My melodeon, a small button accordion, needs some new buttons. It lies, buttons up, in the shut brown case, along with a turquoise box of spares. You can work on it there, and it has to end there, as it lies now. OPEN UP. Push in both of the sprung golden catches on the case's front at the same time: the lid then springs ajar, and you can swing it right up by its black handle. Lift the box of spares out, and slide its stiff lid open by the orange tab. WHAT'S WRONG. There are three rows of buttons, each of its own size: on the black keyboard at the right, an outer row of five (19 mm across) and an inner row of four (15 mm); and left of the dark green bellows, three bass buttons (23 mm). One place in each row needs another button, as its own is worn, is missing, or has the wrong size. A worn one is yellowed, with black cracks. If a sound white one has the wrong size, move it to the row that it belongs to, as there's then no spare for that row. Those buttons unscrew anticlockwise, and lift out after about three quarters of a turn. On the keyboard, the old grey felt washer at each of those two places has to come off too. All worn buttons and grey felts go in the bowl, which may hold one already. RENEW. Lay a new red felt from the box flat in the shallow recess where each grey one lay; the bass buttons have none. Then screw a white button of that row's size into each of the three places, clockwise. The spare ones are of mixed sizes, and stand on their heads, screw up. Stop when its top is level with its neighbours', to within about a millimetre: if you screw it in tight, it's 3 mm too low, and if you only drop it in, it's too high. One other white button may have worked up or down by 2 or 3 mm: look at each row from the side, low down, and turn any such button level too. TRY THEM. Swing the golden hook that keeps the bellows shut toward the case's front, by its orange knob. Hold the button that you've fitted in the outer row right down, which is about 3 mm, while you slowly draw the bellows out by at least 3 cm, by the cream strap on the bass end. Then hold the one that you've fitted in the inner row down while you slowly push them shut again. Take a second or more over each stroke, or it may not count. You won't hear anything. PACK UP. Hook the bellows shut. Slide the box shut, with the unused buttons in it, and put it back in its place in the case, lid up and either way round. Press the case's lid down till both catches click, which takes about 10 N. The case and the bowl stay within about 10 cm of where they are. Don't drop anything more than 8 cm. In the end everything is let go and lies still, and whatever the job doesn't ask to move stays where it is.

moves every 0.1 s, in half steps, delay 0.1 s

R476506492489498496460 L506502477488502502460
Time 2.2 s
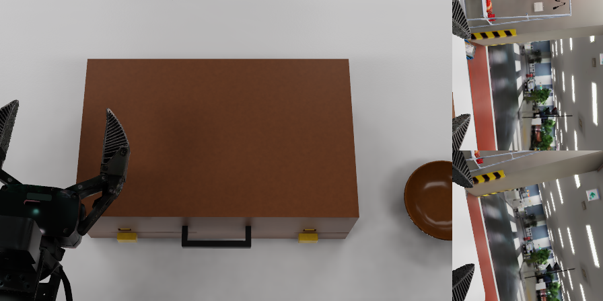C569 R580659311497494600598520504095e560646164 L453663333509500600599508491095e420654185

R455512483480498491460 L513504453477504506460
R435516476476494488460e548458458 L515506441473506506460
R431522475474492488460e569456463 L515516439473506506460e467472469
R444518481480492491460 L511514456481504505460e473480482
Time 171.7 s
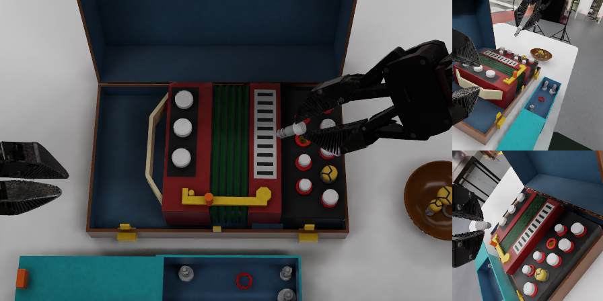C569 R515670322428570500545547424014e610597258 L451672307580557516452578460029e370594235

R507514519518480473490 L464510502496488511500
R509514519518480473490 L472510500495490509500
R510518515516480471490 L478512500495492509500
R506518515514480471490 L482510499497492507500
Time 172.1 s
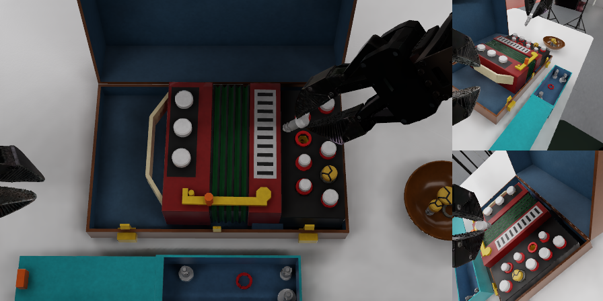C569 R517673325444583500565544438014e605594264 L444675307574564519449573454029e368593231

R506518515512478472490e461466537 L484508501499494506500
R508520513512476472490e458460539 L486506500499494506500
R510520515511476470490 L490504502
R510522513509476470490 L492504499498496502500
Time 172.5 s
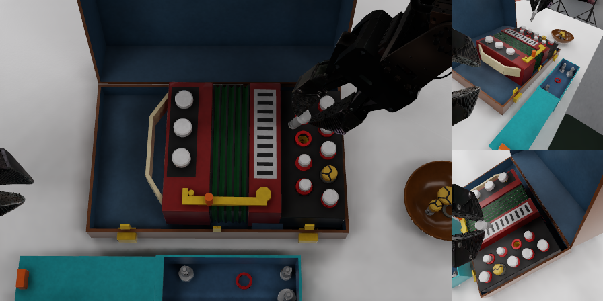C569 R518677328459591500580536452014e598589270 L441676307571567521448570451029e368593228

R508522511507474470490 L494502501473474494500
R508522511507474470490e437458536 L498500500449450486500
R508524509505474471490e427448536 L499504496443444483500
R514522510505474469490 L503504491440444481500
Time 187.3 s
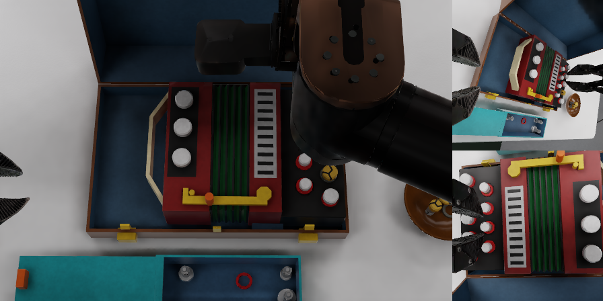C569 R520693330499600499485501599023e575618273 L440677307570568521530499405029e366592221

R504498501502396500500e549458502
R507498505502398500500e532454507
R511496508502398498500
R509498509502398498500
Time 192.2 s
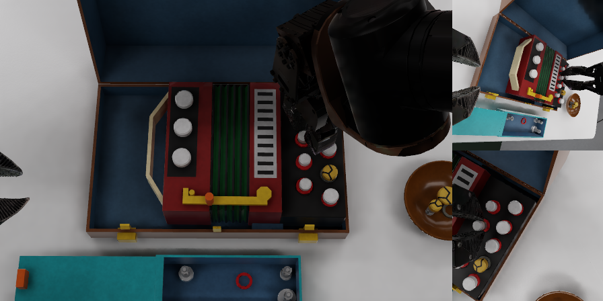C569 R520698331500600500545500410014e570584282 L440677307570568521530499405029e366592221

R498502502500566500490
R498500502500566500490
R500500502500570500490
R500500502500572500490
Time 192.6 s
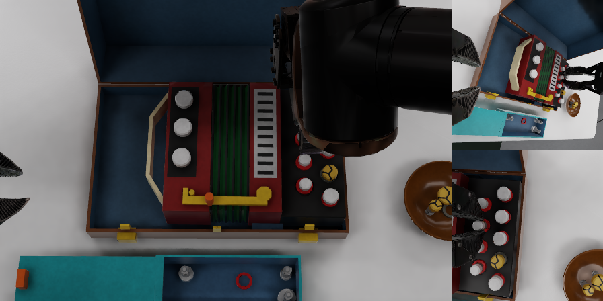C569 R520698331501600500503500400014e567588283 L440677307570568521530499405029e366592221

R498502502500572502490
R498502502500570502490
R500502502500560500490
R501502504500550500490
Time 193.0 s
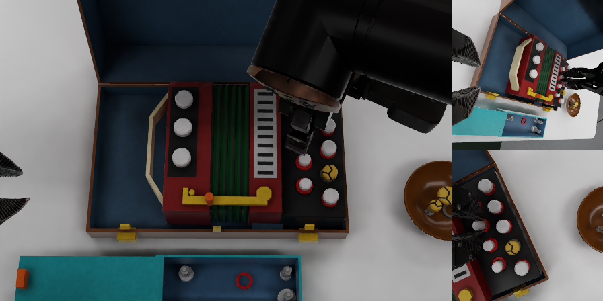C569 R520698331501600500450501413014e563597283 L440677307570568521530499405029e366592221

R501502504500544502490
R501502504500540502490
R500500502500536502490e490508500
R500500502500534502490e494500501
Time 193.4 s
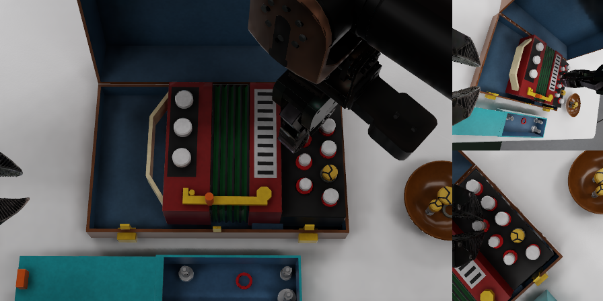C569 R520698331501600500430501429014e560603282 L440677307570568521530499405029e366592221

R503500504500534500490
R501502504500534500490
R501502504500534502490
R503502504500536502490
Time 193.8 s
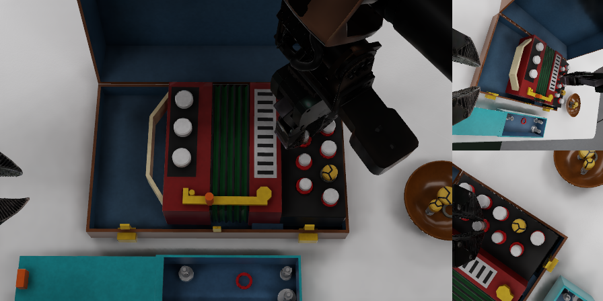C569 R520698331501600500415501447014e560606281 L440677307570568521530499405029e366592221

R503502504500542502490e529510493
R502504502500546502490e537512492
R506502501500548498490
R504504499500554498490
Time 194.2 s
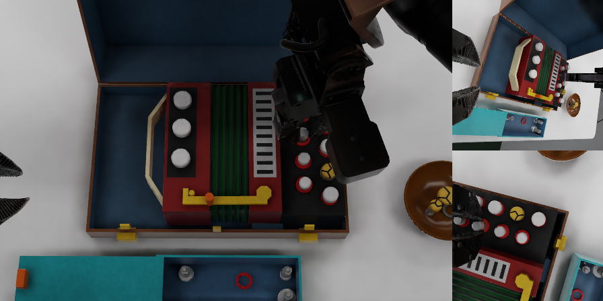C569 R520698331500600500403500476014e566610279 L440677307570568521530499405029e366592221

R504504499500556500490
R504502499500554500490
R506502497500552500490
R506502497500552500490
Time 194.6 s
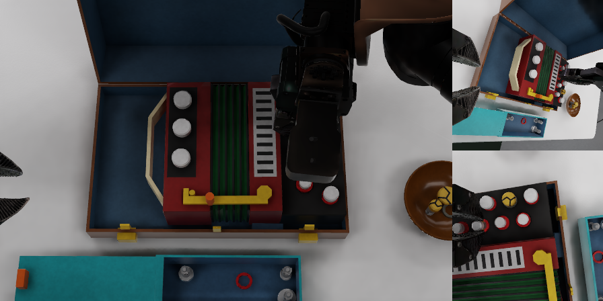C569 R520698332500600499402500521014e574617274 L440677307570568521530499405029e366592221

R506502497500552500490
R506502497500552500490
R506502497500552500490
R506504497500552498490
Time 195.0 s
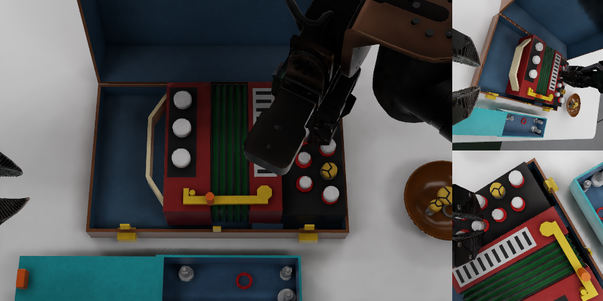C569 R520698332499600499415500552014e578622270 L440677307570568521530499405029e366592221

R506504497500552498490
R506504497500552498490
R506504497500552500490
R505504495500552500490e495506497
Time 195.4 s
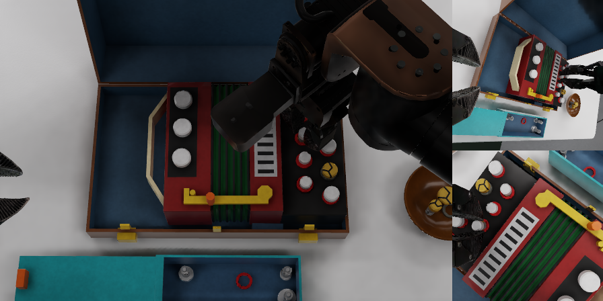C569 R520698332500600500441500580014e577627268 L440677307570568521530499405029e366592221

R505504495500554498490e490502502
R505502495500554498490
R503502495500532498514
R503504495498508500510
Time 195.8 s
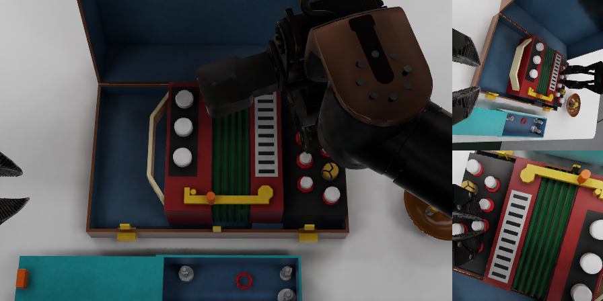C569 R520698331500600500474500596014e574628267 L440677307570568521530499405029e366592221

R504504497498500500508
R503504495
R503504495
R501504496
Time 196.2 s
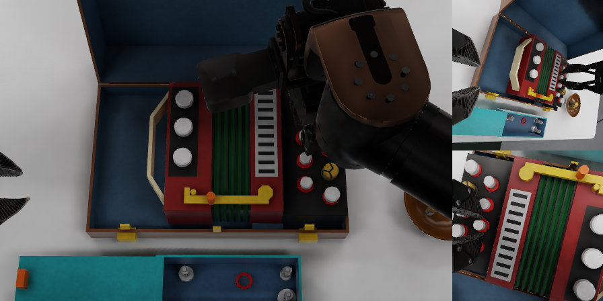C569 R520698331499600500476500597022e574628267 L440677307570568521530499405029e366592221

R501504496
R501494496
R502482498
R498472500e512472514
R497466505e513466518
R499474508
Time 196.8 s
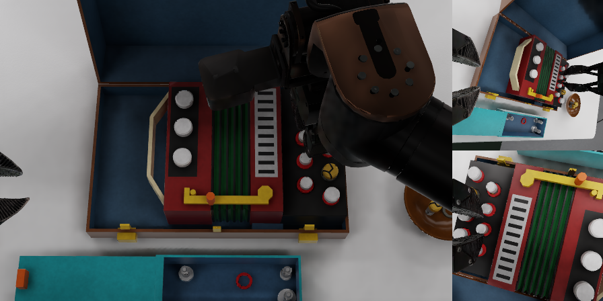C569 R521695330499600498476502597023e575626269 L440677307570568521530499405029e366592221

R497486509
R497496505
R497494505
R497494505
R497494505
R499496504
